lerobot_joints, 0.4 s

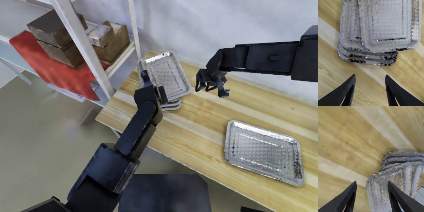R joints -71 31 107 -73 66 20 -50, 593 -164 140, -6 26 -96, -19 95 26, 51. L joints 13 3 -31 92 11 45 -71, 540 38 139, 46 -14 -88, 19 -95 25, 49. Torso joints 20. Base. Camera 221 24 646, 50 1 -87, -1 -100 -1
{"right_j1.pos": -71.3, "right_j2.pos": 31.3, "right_j3.pos": 107.2, "right_j4.pos": -72.5, "right_j5.pos": 66.3, "right_j6.pos": 19.9, "right_j7.pos": -49.7, "right_grip.pos": 51, "left_j1.pos": 13.0, "left_j2.pos": 2.6, "left_j3.pos": -31.3, "left_j4.pos": 92.2, "left_j5.pos": 10.8, "left_j6.pos": 45.5, "left_j7.pos": -70.9, "left_grip.pos": 49, "t1.pos": 20.0, "forward.pos": 0.0, "left.pos": 0.0, "turn_left.pos": 0.0}

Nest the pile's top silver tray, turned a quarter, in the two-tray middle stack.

{"right_j1.pos": -71.3, "right_j2.pos": 31.3, "right_j3.pos": 107.2, "right_j4.pos": -72.5, "right_j5.pos": 66.3, "right_j6.pos": 19.9, "right_j7.pos": -49.7, "right_grip.pos": 50, "left_j1.pos": 13.0, "left_j2.pos": 2.7, "left_j3.pos": -31.3, "left_j4.pos": 92.2, "left_j5.pos": 10.8, "left_j6.pos": 45.4, "left_j7.pos": -70.9, "left_grip.pos": 48, "t1.pos": 20.0, "forward.pos": 20.2, "left.pos": -5.7, "turn_left.pos": 0.8}
